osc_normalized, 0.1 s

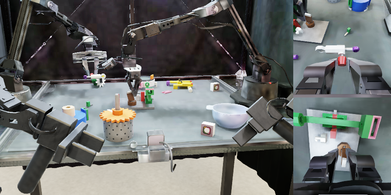R 33 27 63, -1 0 -100, -100 -6 1, 13. L 212 197 92, -75 -9 -66, -11 99 -1, 15. Camera -1022 106 369, 95 -11 -30, -12 -99 0

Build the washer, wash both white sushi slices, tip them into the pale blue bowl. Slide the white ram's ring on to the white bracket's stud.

[-0.002, -0.001, -0.003, 0.000, 0.000, 0.000, 0.54, 0.000, 0.000, 0.000, 0.000, 0.000, 0.000, 1.00]
